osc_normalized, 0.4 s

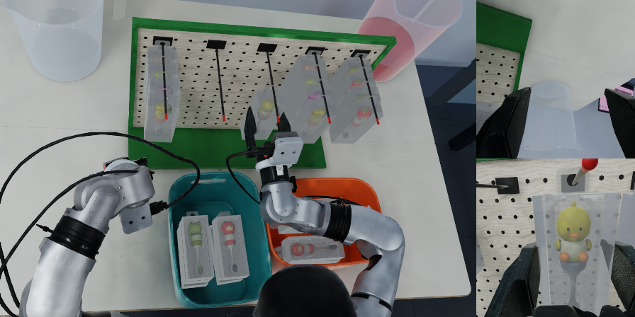R 405 -30 283, 98 11 15, 11 -99 0, 49. L 308 229 214, 43 17 -89, -36 93 1, 60. Camera 8 211 978, 39 -24 -89, -7 -97 23

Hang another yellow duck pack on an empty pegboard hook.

[0.053, 0.004, -0.010, -0.001, 0.007, -0.020, 0.80, 0.000, 0.000, 0.000, 0.000, 0.000, 0.000, -0.45]
